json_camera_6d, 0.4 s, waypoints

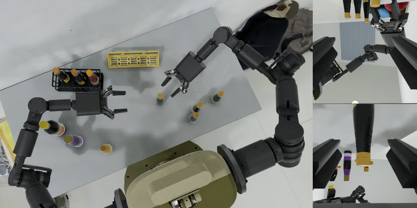R 56 -66 1398, -60 62 51, 66 74 -13, 54. L -132 -9 1282, 96 -5 26, -10 -98 18, 62. Camera 1503, 0 -18 -98
{"right": {"position": [0.056, -0.066, 1.398], "rotation": [0.456, -0.259, 0.851, 0.658, 0.742, -0.127], "gripper": 0.054}, "left": {"position": [-0.132, -0.009, 1.282], "rotation": [-0.243, 0.199, 0.949, -0.103, -0.979, 0.178], "gripper": 0.062}}

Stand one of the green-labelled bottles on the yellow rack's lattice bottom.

{"right": {"position": [0.018, -0.024, 1.443], "rotation": [0.459, -0.253, 0.852, 0.655, 0.744, -0.132], "gripper": 0.055}, "left": {"position": [-0.132, -0.009, 1.283], "rotation": [-0.244, 0.199, 0.949, -0.103, -0.979, 0.178], "gripper": 0.063}}
